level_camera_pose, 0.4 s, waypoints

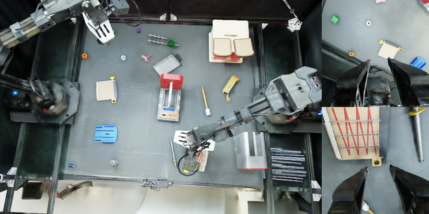R 121 1011 123, 0 100 0, -97 0 24, 38. L -207 780 460, 6 100 4, 54 0 -84, 31. Camera 1035, -1 97 26, 100 1 0
R530753281500600500403500524038 L448695365506600504554500416031

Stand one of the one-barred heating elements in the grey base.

R531753280500600500403500524038 L448695365506600504554500416032
